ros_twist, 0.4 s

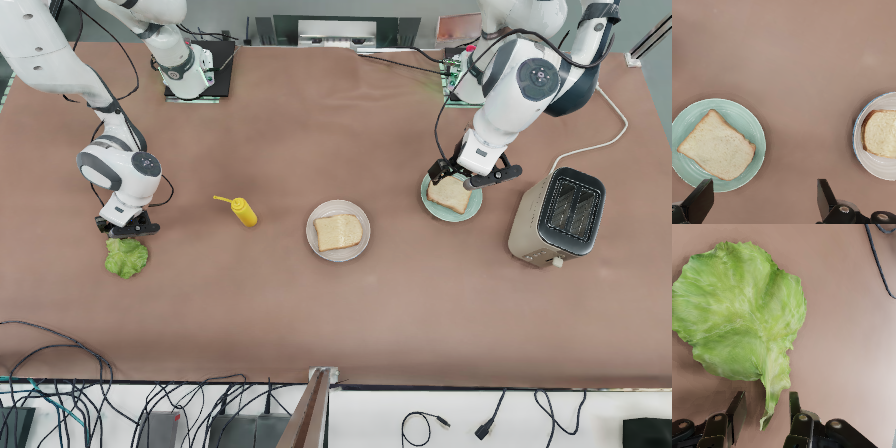R 588 -651 43, 29 -61 -74, 32 -67 67, 36. L 495 311 269, 2 -8 -100, 32 -94 8, 81. Camera 873 28 1045, -31 0 -95, -1 100 0

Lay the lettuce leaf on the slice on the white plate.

right_twist: {linear: {x: 0.000, y: 0.000, z: 0.000}, angular: {x: 0.00, y: 0.00, z: 0.00}}
right_gripper: {position: 0.036}
left_twist: {linear: {x: -0.002, y: -0.001, z: -0.001}, angular: {x: 0.00, y: 0.00, z: -0.01}}
left_gripper: {position: 0.082}
